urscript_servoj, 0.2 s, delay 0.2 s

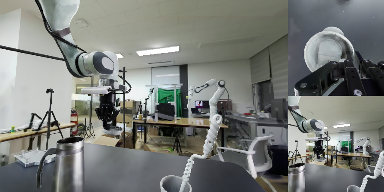R joints 10 6 -3 -131 3 136 3, 518 64 249, -2 2 -100, -2 100 2, 7. Camera 94 -330 352, 90 42 7, 43 -90 0
servoj([0.1713, 0.1053, -0.0564, -2.2827, 0.0601, 2.3678, 0.0438])
rq_move(233)

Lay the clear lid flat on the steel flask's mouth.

servoj([0.2229, -0.3272, 0.0296, -2.6700, 0.0313, 2.3277, 0.2285])
rq_move(255)
